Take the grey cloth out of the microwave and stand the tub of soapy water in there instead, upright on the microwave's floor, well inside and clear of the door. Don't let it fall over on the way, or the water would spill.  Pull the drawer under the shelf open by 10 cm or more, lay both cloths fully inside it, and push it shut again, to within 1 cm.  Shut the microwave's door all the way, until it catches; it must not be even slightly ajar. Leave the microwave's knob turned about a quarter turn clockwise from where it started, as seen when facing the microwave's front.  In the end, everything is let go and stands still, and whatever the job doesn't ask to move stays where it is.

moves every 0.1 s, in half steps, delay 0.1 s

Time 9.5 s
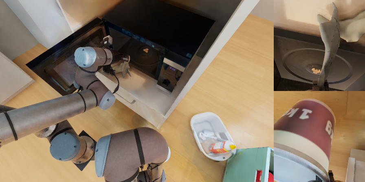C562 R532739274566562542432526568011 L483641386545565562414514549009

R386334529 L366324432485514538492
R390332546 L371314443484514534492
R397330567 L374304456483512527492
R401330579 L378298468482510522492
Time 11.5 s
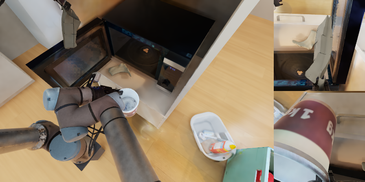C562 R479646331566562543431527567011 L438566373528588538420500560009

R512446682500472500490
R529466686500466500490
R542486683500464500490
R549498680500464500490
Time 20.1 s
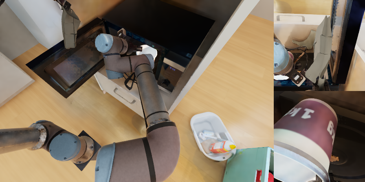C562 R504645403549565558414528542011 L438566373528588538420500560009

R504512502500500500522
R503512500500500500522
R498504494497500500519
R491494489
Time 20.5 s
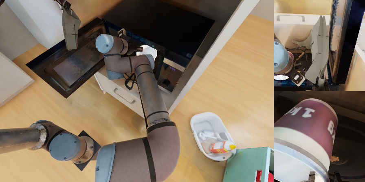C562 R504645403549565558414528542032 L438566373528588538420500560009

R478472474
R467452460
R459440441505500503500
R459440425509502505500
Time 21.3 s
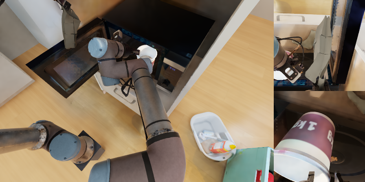C562 R499640391547564560413523544035 L438566373528588538420500560009

R516558391537504524513
R524580400539506522510
R524600431536506515507
R523612458532506507500
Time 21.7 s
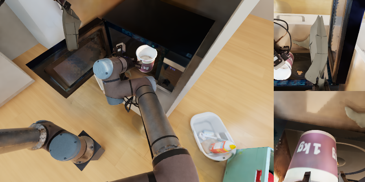C562 R501647379542559569412508547046 L438566373528588538420500560009

R520608483527506501500
R518606503520504496500
R522590521516504494500
R527576532512504495500
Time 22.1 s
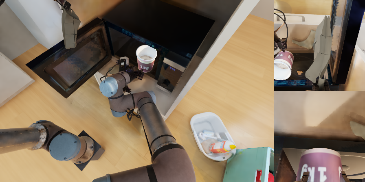C562 R503659376543551574413500550049 L438566373528588538420500560009

R532552546507502496500
R537532555506502498500
R540514561
R541506562
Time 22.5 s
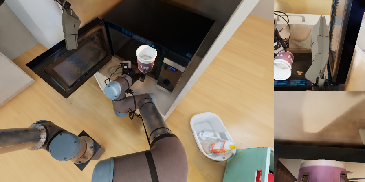C562 R507667380545548576414500551049 L438566373528588538420500560009

R541500562
R541498562
R541498562
R540498561
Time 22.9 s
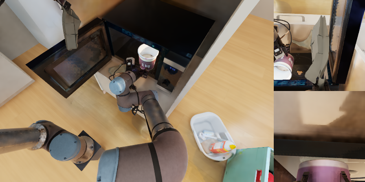C562 R512668387545547576414500551049 L438566373528588538420500560009

R540498561
R540498561
R540498561
R540498558
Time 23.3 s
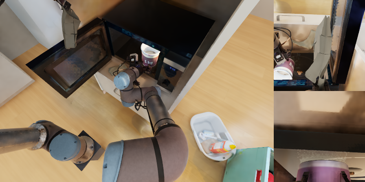C562 R517668394545547576414500551049 L438566373528588538420500560009

R532496549
R527496540
R517496527
R511496517
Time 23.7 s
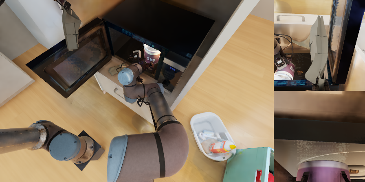C562 R521668400545547576414500551049 L438566373528588538420500560009

R506498511
R502498506
R501498504
hold
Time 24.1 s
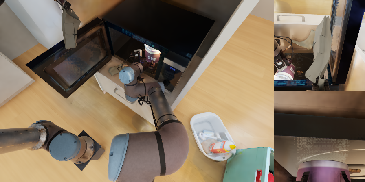C562 R522668402545547576414500551049 L438566373528588538420500560009

hold
hold
hold
hold
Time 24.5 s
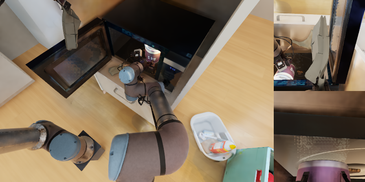C562 R522668402545547576414500551049 L438566373528588538420500560009

R493498488
R487498477
R468494449
R448486421
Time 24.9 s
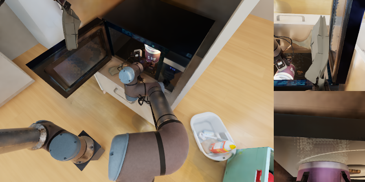C562 R521668401545547576414500551049 L438566373528588538420500560009

R431484391
R418484368503500503500
R411488345509498511500
R406494329514496520500
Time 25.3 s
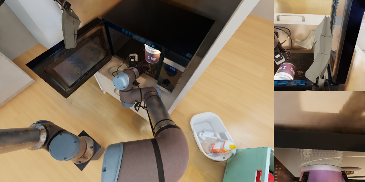C562 R514667390545547576414499551049 L438566373528588538420500560009

R407504312522494533500
R410510302531492544500
R414520301534490555500
R421526306537488560500
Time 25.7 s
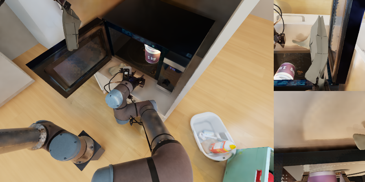C562 R503667369538546581414485548049 L438566373528588538420500560009

R428540318537486570500
R436554330536484579500
R447570354531482585500
R458582377528478591500
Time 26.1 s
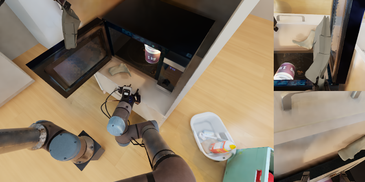C562 R494672347521540589420454539049 L438566373528588538420500560009

R474598405522476593495
R483608426518474594495
R491616442515474597493
R497620453513472598490
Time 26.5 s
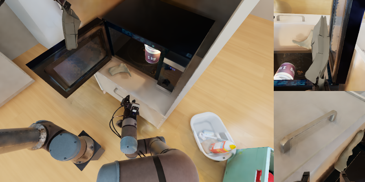C562 R490684336497534594441424526048 L438566373528588538420500560009

R501612463511474589494
R501600470508476579500
R499590486508480569495
R494582502507482562500
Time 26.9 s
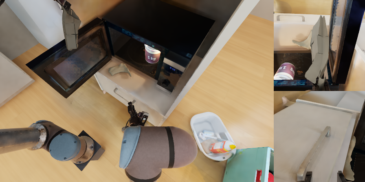C562 R490697332476524594472406517040 L438566373528588538420500560009

R486566524505486547500
R479552543504490533500
R475538557502492522500
R472526564502496512500
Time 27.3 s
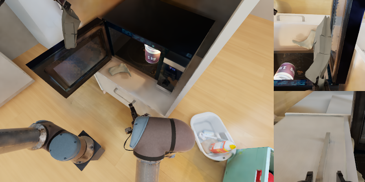C562 R489706334466516593491401513038 L438566373528588538420500560009

R475518557499498506500
R478512546
R486506530498500501461
R491504518500500500461
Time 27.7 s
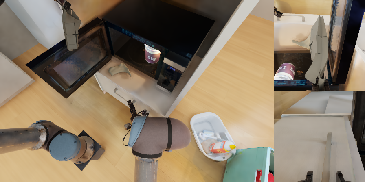C562 R486708341464514592495401513038 L438566373528588538420500560009

R494502508500500500461
R495500504
R497500500500500500471
R497502500498500501483
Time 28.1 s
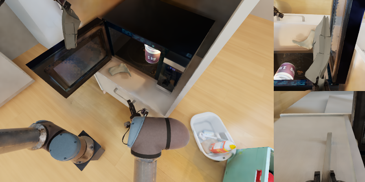C562 R485708343464514592495401513016 L438566373528588538420500560009

R499500493498500501483
R499500493498500501483
R499500493
R501500494
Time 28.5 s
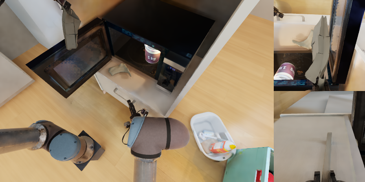C562 R485708343464514592495401513017 L438566373528588538420500560009

R502500496
R502500496
R503500497
R503500497
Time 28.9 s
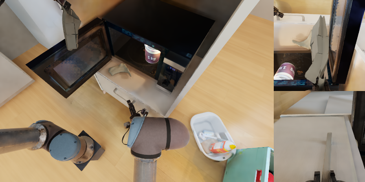C562 R485708342464514592495401513017 L438566373528588538420500560009

R503500497
R503500497
R503500497
R503500497
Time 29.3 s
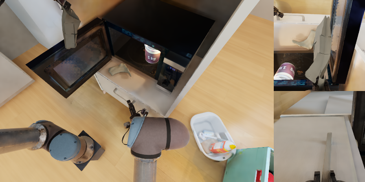C562 R485708342464514592495401513017 L438566373528588538420500560009

R503500497
R503500497
R503500497
hold
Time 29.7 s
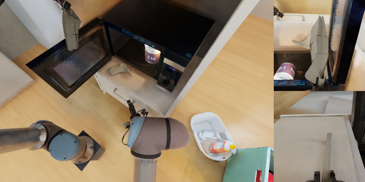C562 R485708342464514592495401513017 L438566373528588538420500560009

R503500497
R498500491 L502508496497498500492
R494500487 L505514493497494500492
R480500467 L513536484493488501492
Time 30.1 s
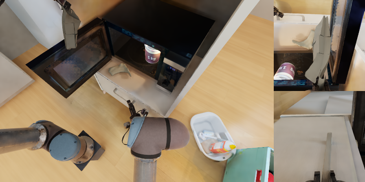C562 R485708342464514592495401513017 L438566373528588538420500559009

R469500453 L518556475488480502492
R450500427 L531584462484472503492
R437500407 L539608450480464504492
R424500392 L547632441475456505492
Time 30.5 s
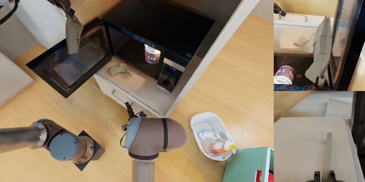C562 R481709337464514592495401513017 L440572370524590536415502553009

R417500380 L552646431471450506492
R411500373 L555656429469446507492
R408500369 L557662425469444507492
R408500369 L559666423468444508492
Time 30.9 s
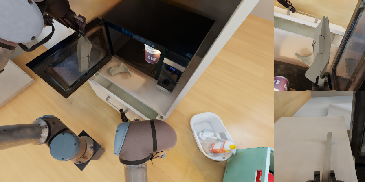C562 R472709324464514592495401513017 L446589363516594529407505535009

R409500370 L557666422468444508492
R417500384 L557666422468444508492
R428500396 L557666422468444508492
R444500419 L556662423469446507492
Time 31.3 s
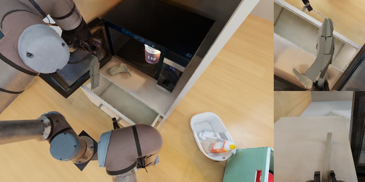C562 R461709309464514592495401513017 L453609354508598518401505512009

R458500439 L557658425469446507492
R474500459 L551640432474452506492
R484500474 L545624442477458506492
R492500484 L533594455483468504492
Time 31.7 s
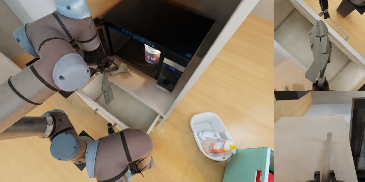C562 R455709301464514592495401513017 L460627345502600507401503489009

R497500490 L525570467487476503492
R498500494 L516546479491484502492
R499500496 L510528487496492501492
R500500497 L505514493
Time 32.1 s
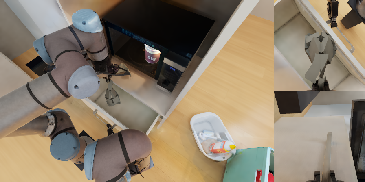C562 R454709300464514592495401513017 L464637340500600501402500478009

L503508497
L502504499
hold
hold
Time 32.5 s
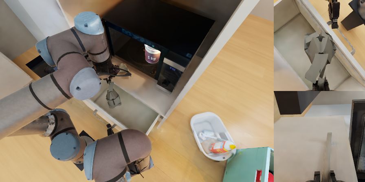C562 R454709300464514592495401513017 L464638340500600501403500477009

hold
hold
hold
hold
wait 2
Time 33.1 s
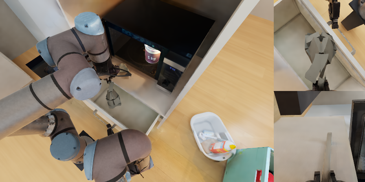C562 R454709300464514592495401513017 L464638340500600500403500477009

hold
hold
hold
hold
hold
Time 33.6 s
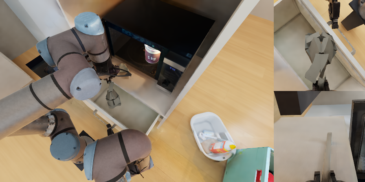C562 R454709300464514592495401513017 L464638340500600500403500477009

hold
hold
hold
hold
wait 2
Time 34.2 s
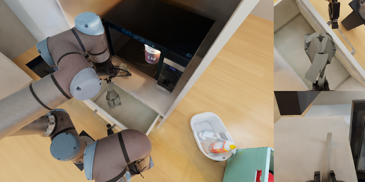C562 R454709300464514592495401513017 L464638340500600500403500477009

hold
hold
hold
hold
hold
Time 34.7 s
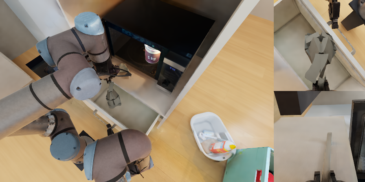C562 R454709300464514592495401513017 L464638340500600500403500477009

hold
hold
hold
hold
hold
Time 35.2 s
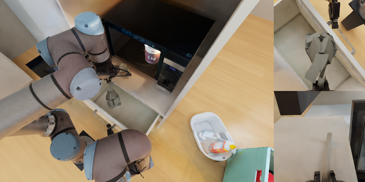C562 R454709300464514592495401513017 L464638340500600500403500477009

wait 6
L500512500
L500522500
L500556500
L499588498
L499630498
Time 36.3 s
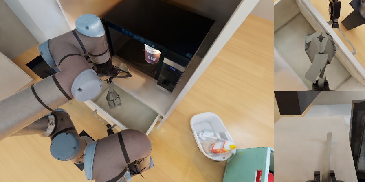C562 R454709300464514592495401513017 L464641340500600501403500477009

L499662498
L499686498
L499700498
L499706498
